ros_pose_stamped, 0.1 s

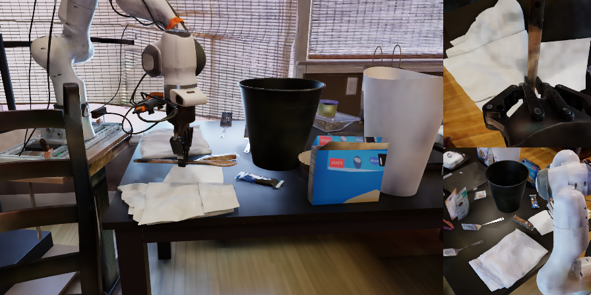R 517 -342 85, -1 0 -100, 7 100 0, 19. Camera 743 -1223 430, -13 94 -32, 99 13 0
pose: {position: {x: 0.5169, y: -0.3419, z: 0.0852}, orientation: {x: -0.035, y: -0.999, z: -0.001, w: 0.004}}
gripper: {position: 0.0188}

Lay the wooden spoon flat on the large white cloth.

pose: {position: {x: 0.5203, y: -0.3445, z: 0.0841}, orientation: {x: -0.034, y: -0.999, z: 0.001, w: 0.003}}
gripper: {position: 0.0000}
